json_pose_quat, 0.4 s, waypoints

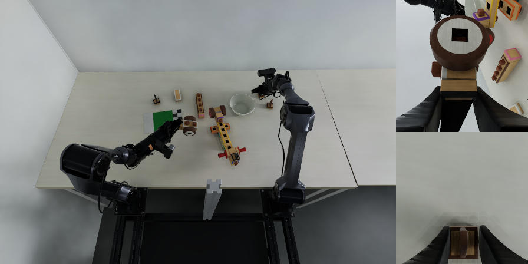R 584 -320 31, 48 9 -87, 19 -98 0, 27. L 273 110 189, 71 -68 -18, 2 28 -96, 31. Camera -170 16 934, 48 1 -88, 2 -100 0
{"right": {"position": [0.584, -0.320, 0.031], "rotation": [0.023, -0.964, -0.091, -0.250], "gripper": 0.027}, "left": {"position": [0.273, 0.110, 0.189], "rotation": [0.314, -0.222, 0.735, -0.559], "gripper": 0.031}}

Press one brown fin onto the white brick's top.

{"right": {"position": [0.584, -0.317, 0.031], "rotation": [0.024, -0.963, -0.093, -0.251], "gripper": 0.023}, "left": {"rotation": [0.315, -0.222, 0.735, -0.558], "gripper": 0.000}}
